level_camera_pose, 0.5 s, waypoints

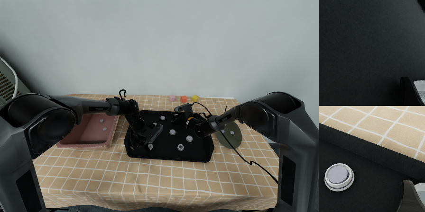R 105 509 462, -37 49 79, 91 -1 42, 28. L -43 511 268, 34 91 -23, -58 1 -82, 28. Camera 534, 0 68 73, 100 0 0
R526627366463549579591499542028 L489628317534591477442501418028

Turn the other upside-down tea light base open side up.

R527623360473578557590500543024 L490627317505600498443501418024
